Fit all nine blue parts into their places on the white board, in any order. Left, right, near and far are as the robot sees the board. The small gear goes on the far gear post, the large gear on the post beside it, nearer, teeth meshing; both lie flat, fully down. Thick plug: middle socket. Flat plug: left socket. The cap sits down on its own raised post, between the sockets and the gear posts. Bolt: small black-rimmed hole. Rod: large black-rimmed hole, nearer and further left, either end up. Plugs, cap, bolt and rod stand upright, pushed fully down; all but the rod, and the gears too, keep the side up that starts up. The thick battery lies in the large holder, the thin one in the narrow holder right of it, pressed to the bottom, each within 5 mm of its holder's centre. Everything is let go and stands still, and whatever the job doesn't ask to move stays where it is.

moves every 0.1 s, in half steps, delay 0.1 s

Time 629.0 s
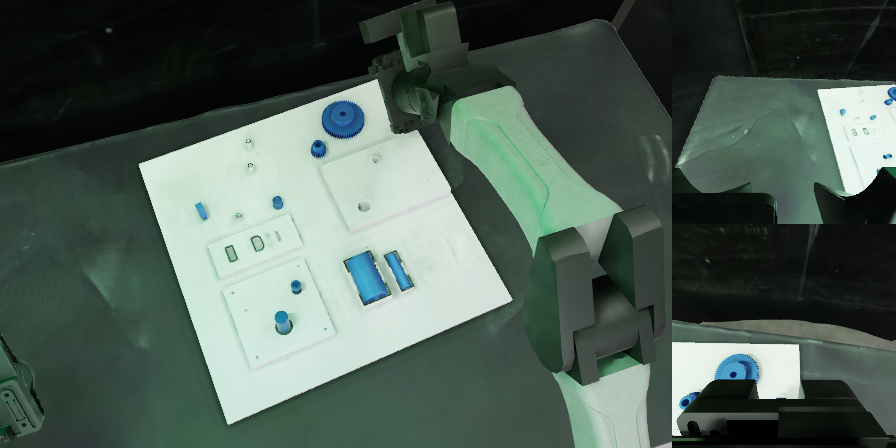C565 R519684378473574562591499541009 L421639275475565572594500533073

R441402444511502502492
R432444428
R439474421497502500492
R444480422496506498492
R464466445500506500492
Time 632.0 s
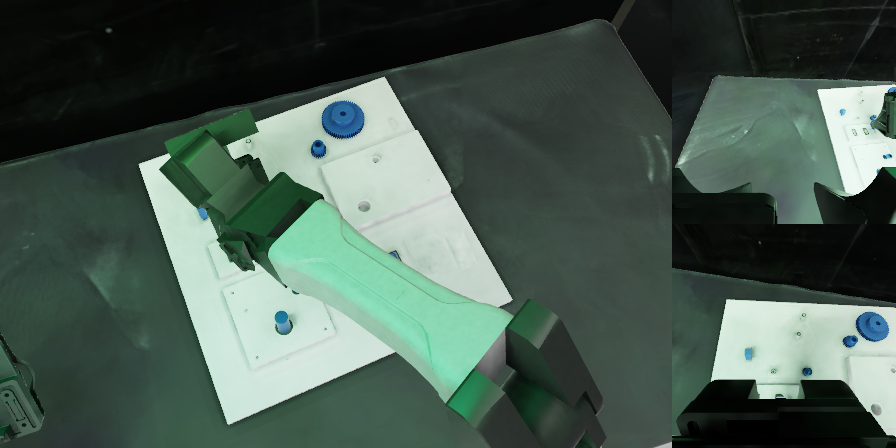C565 R472679331479579558591494541009 L421639275475565572594500533073

R504532485
R504534485496502495492
R505530484495502494492
R504526485496502495492
R502520486
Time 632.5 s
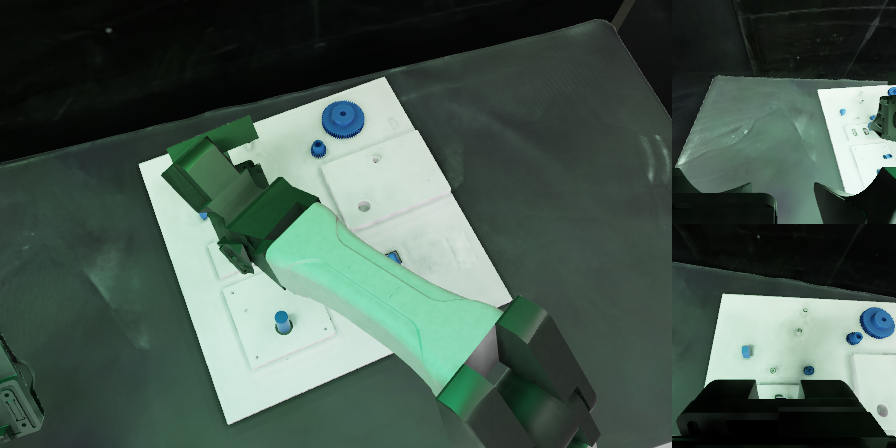C565 R472682331480579558591493541009 L421639275475565572594500533073

R502514486
R502514486
R502514486
R502514486
R502514486
R502512486
R501508492
hold
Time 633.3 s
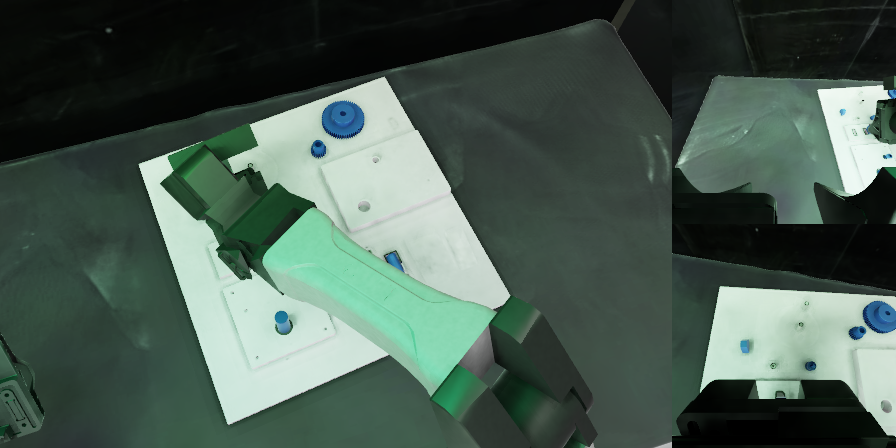C565 R473684329482580557591492540009 L421639275475565572594500533073

hold
hold
R503504500
R502510503500500497492
R504508502
R502510503
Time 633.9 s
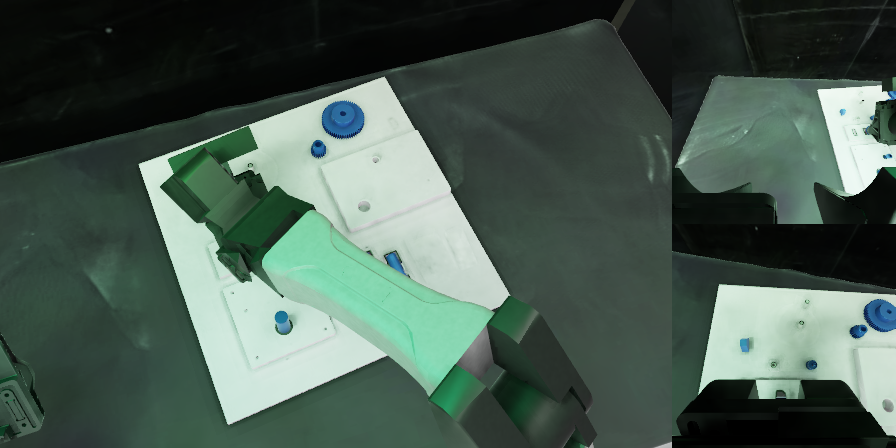C565 R473685329482580557591492540009 L421639275475565572594500533073

R502514503499498496492
R503520500
R504524499496498495492
R504522499
R504524499496498495492
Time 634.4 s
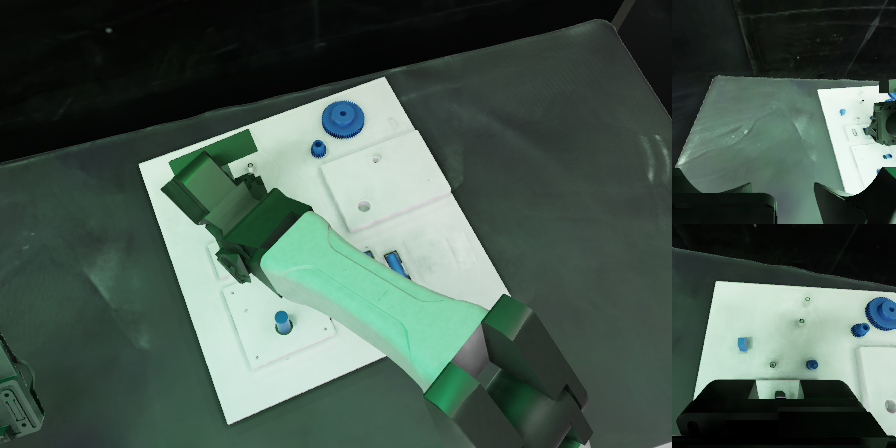C565 R473686329483581557591491540009 L421639275475565572594500533073

R506530498495498494492
R500500500500500500492
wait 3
R502508499
R502514499498500497492
R503516498
R504520495
R504526495494500495492
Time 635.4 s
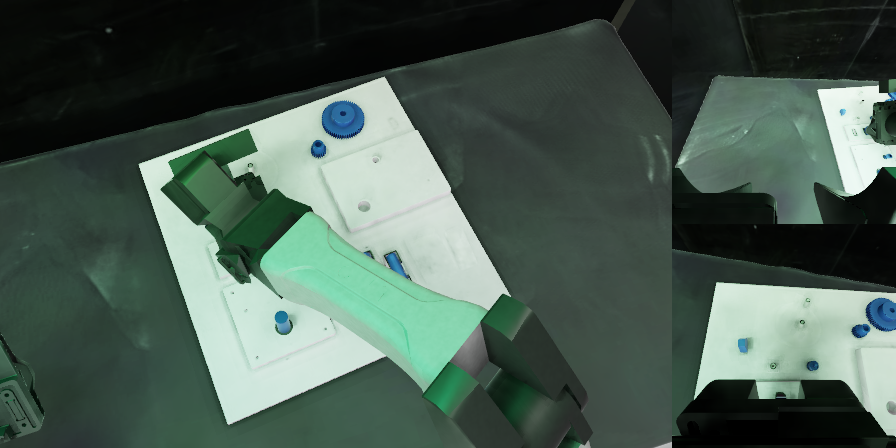C565 R473686330483580557592491539009 L421639275475565572594500533073

R504528495494500495492
R502528493494500495492
R501530492492500496492
R501532494493498498492
R499532496493498498492
R499532498495498496492
R497532500
R497532502498498497492
R496532505
R500536500496498495492
R500526497495498496492
R502528496495498496492
R504530495495498496492
R500500500500500500492
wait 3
R500496500
R498490501501500502492
R498486501
R500488500503500508492
R503490500506500511492
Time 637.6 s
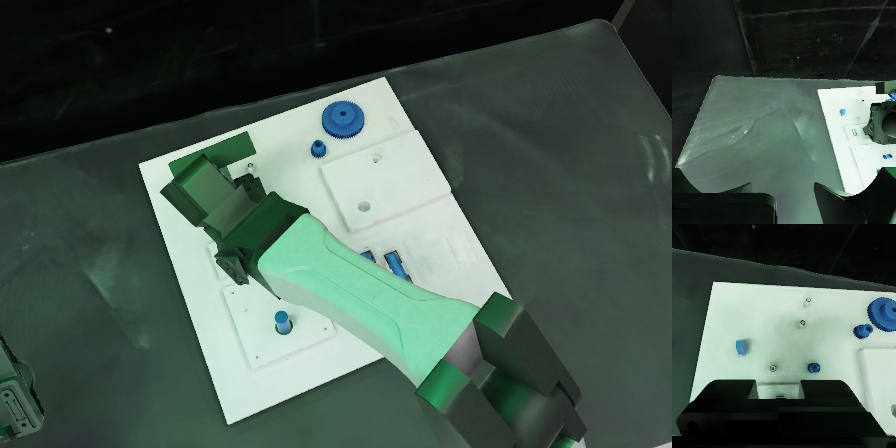C565 R472688330483580558592491539009 L421639275475565572594500533073

R506494498505500514492
R508496497504498515492
R508498494502498516492
R510500493500498517492
R511506492496498511492
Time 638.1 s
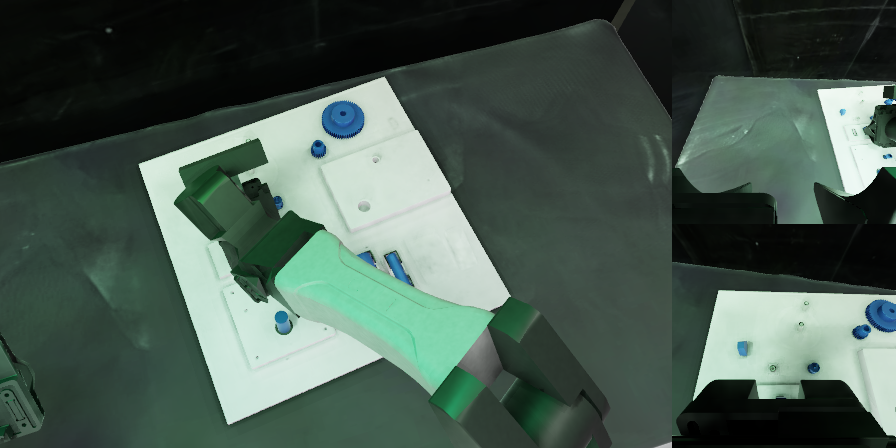C565 R472688330476573564592496539009 L421639275475565572594500533073

R514510489492498503492
R514512489491498502492
R515518486490498500492
R516522485488498497492
R516524485489496496492
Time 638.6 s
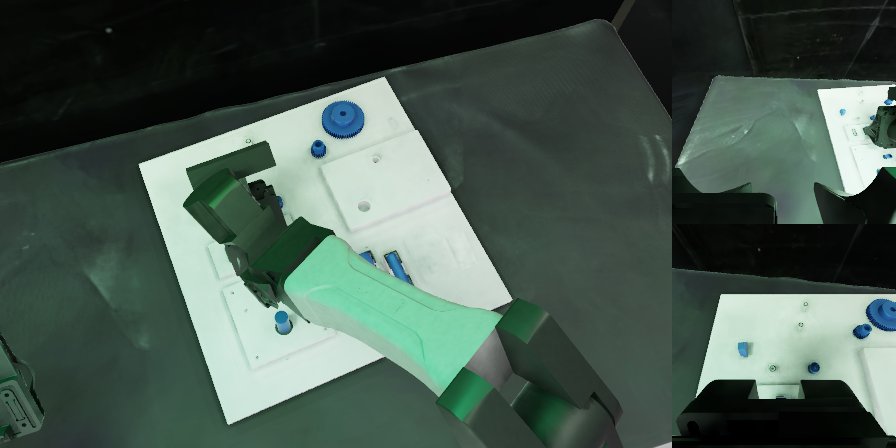C565 R472688330475573564592498538009 L421639275475565572594500533073

R518530484486496495492
R521536482485496494492
R520538480485496494492
R522542479484496492492
R525548477483496490492
R525550477483496490492
R525556474482496489492
R527560473480496487492
R529564471478496487492
R529568471478496487492
R529572471478496487492
R530574470478496484492
R529580469478496484492
R532586469477496482492
R532590469477496482492
R533594468476496481492
R500500500500500500492
hold
R505504496
R505504496
R506506498496500498516
R506504498497500500516
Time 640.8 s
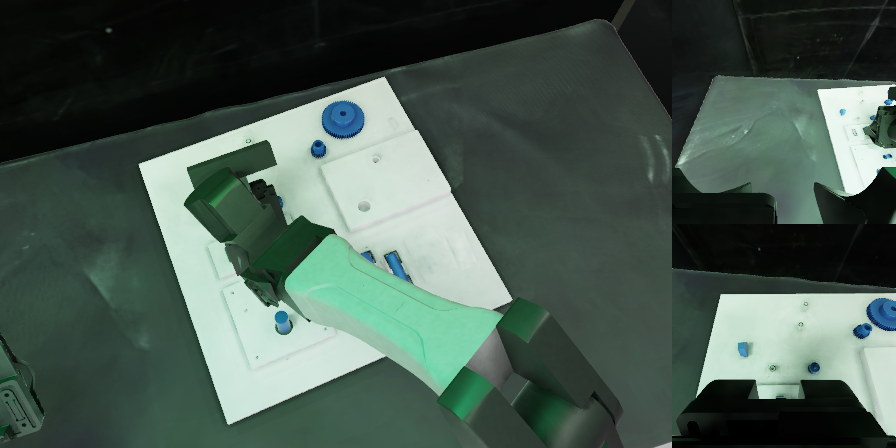C565 R472688330475573563592499538009 L421639275475565572594500533073

R505504496497500500515
R495506494495496504500
R495506494497496502500
R495506494
R495506494
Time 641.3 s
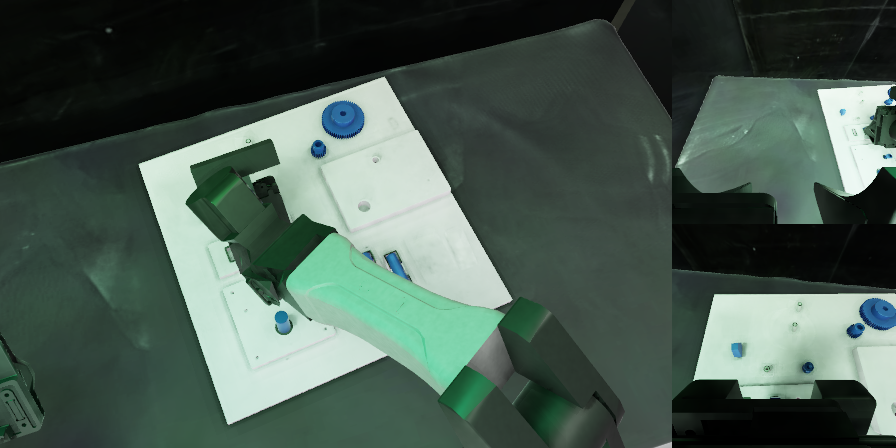C565 R474688331477573564593497537024 L421639275475565572594500533073

R495506494
R494488495498496504500
R492472496500496507500
R492446499503496510500
R490422500505496514500
R478396507508496514508
R462370516511494514508
R432366536516492518500
R413382544519490519500
R426432535513490510500
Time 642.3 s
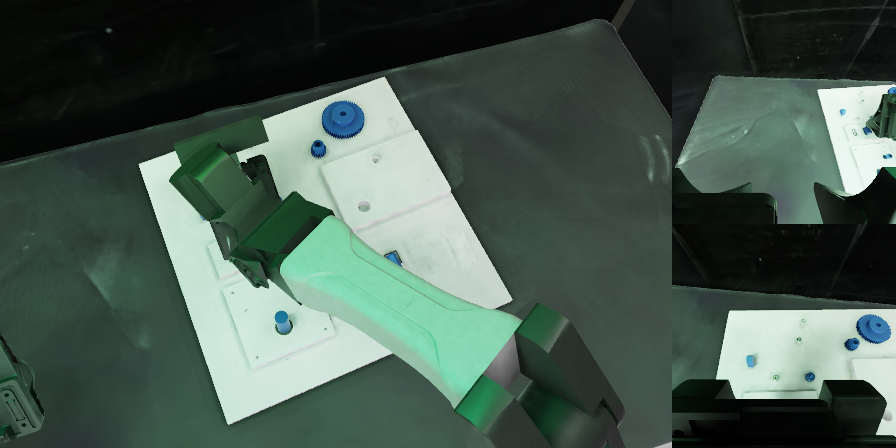C565 R467672335471568567592502539032 L421639275475565572594500533073

R450496520503490498500
R465524513498492491500
R476514511501494494500
R480498510502494499500
R482486509504496502500
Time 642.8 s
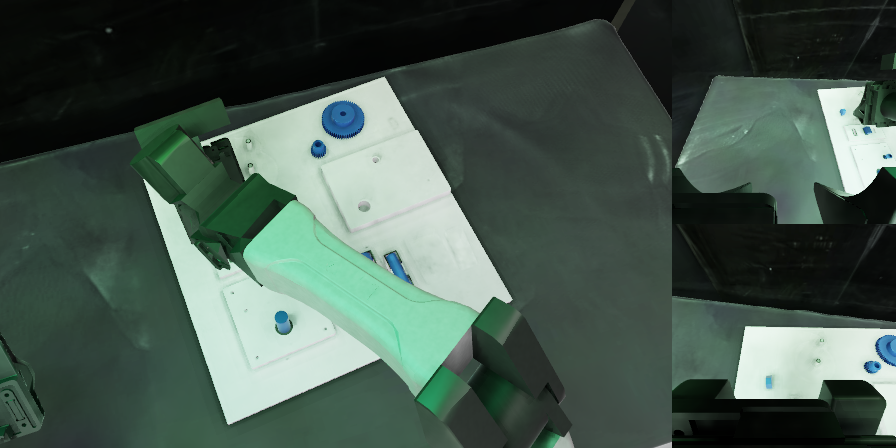C565 R461677337472571564591499541032 L421639275475565572594500533073

R483486510504496502500
R486494508
R486496505
R488496504
R488494504503496500500
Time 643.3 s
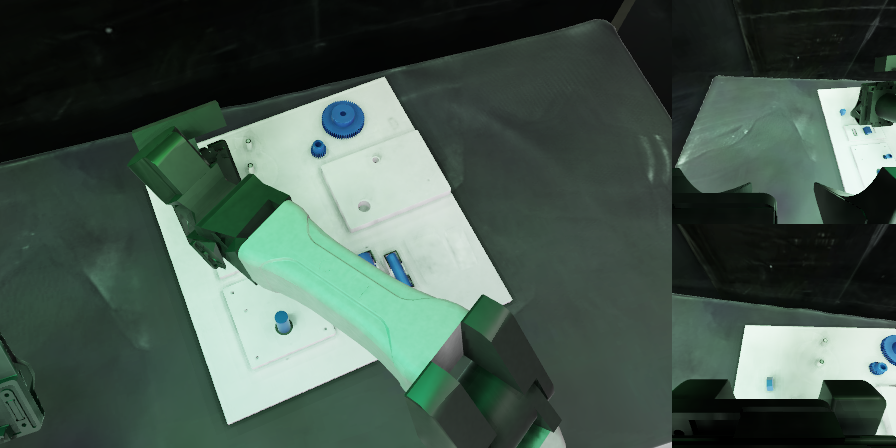C565 R460679337472571564591498541032 L421639275475565572594500533073

R491498504
R491498504
R491494504
R491490504
R491488504
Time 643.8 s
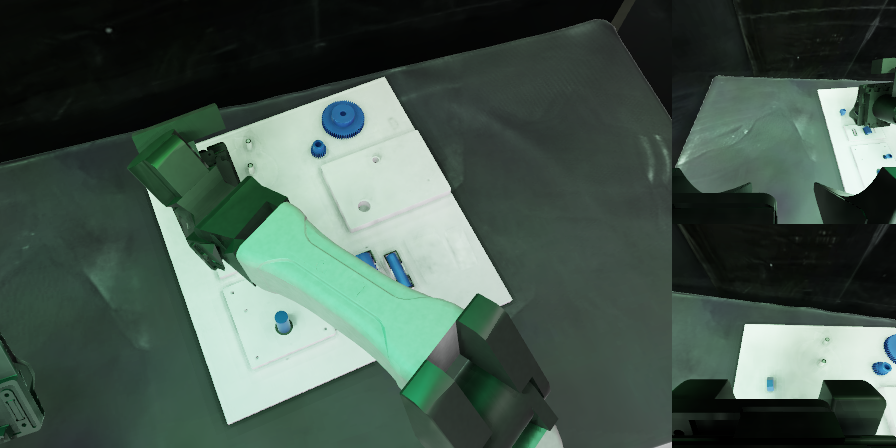C565 R460680337472571564591498542032 L421639275475565572594500533073

R491486504
R491486504
R491486504
R491486504
R491486504
R491486504
R491486504
R491486504
R491486504
R491486504
R492488503
R496490501
R496494501
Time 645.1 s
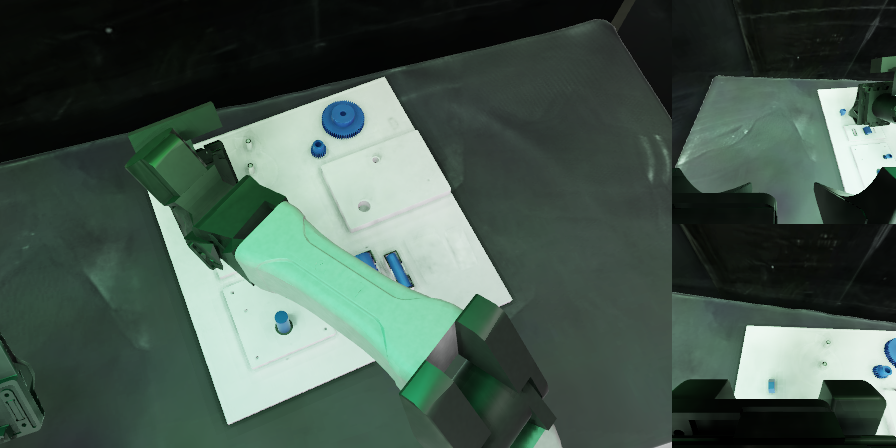C565 R459680338471571565590498543032 L421639275475565572594500533073

R496494501
R496494501
R496492501
R497494502
R497494502
R497494502
R497494502
R497494502
R492504506
R489516508
R486528511502500503500
R486534511
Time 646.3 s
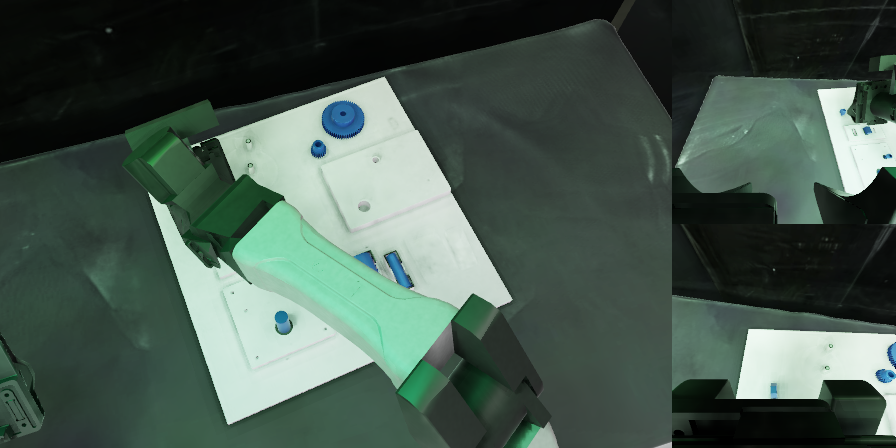C565 R457680339470569565590498543032 L421639275475565572594500533073

R492530506
R495528504500500500500
R492520506
R494514505
R498522501
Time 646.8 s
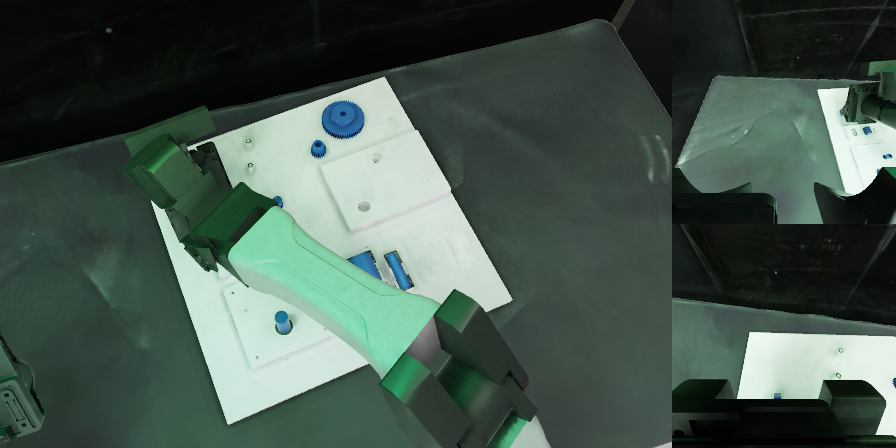C565 R454684341469568567590500543032 L421639275475565572594500533073

R498520501
R495516504500498500500
R492510506
R494506505502500503500
R498504504
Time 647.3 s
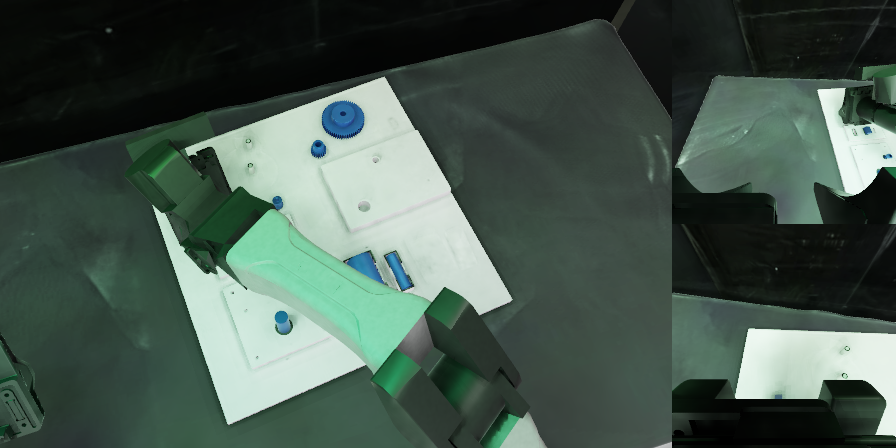C565 R454688342468568566590499543032 L421639275475565572594500533073

R500504500
R505508496
R505508496
R505508496
R505508496
R505508496
R505508496
R505508496
R505508496
R505508496
R505508496
R505508496
R505508496
R505508496
R505508496
R503506498
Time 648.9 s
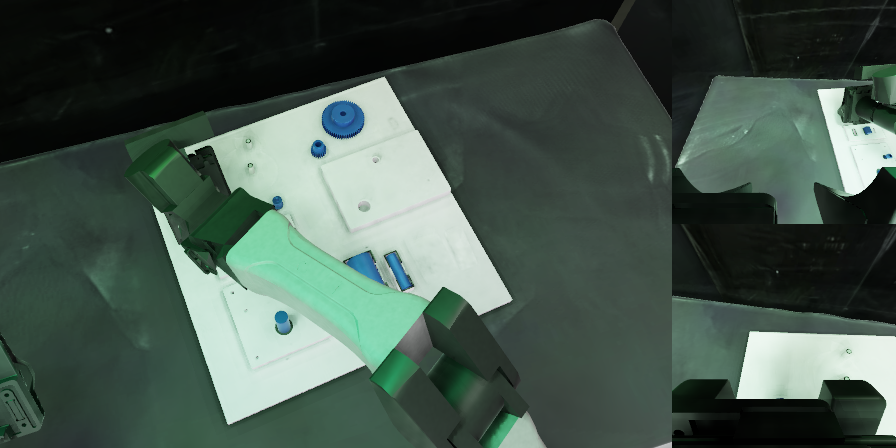C565 R453689342468567567590500543032 L421639275475565572594500533073

hold
hold
hold
R501498502500500500469
R500498500500500500469
R501498502500500500484
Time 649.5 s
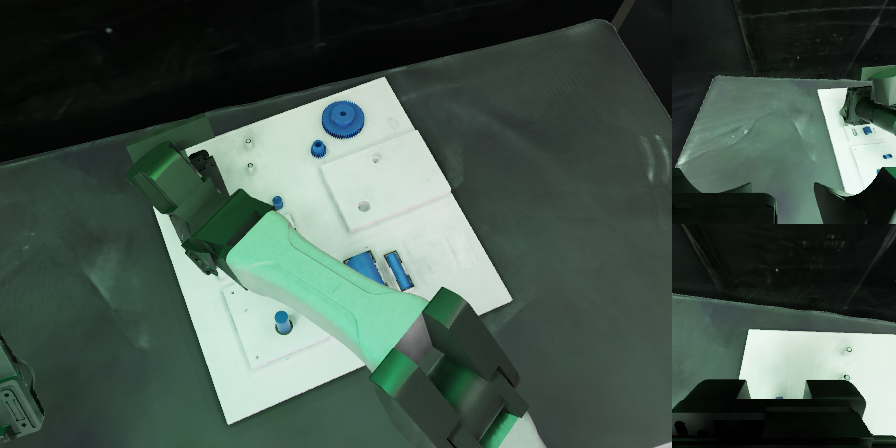C565 R453689342468567567590500543011 L421639275475565572594500533073

R501498502500500500494
R500498500500500500494
R500498500500500500494
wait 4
R500482503501500502494
R500466503504500505494
R496440505508500507494
R496416505510500510494
R504394495509500508494
R512372483509502508494
R524376465506504505494
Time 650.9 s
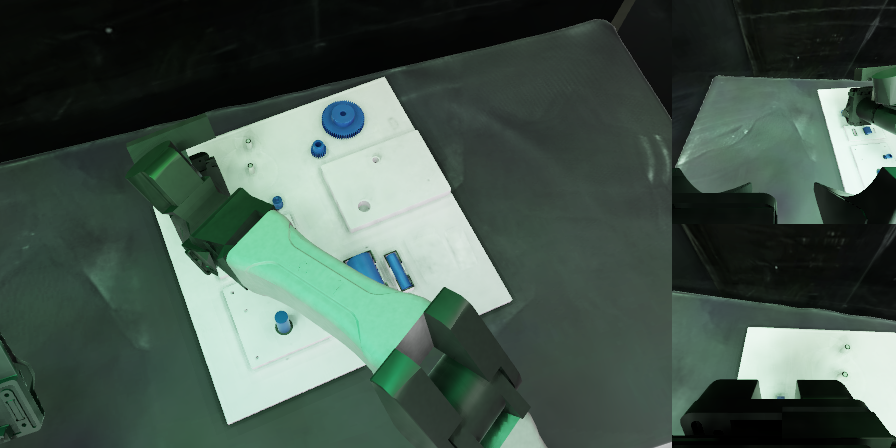C565 R455688341469569566590499543006 L421639275475565572594500533073

R535394449504504502494
R540422443500506497494
R541456447498508494494
R539474456497510492494
R530472473500508497494
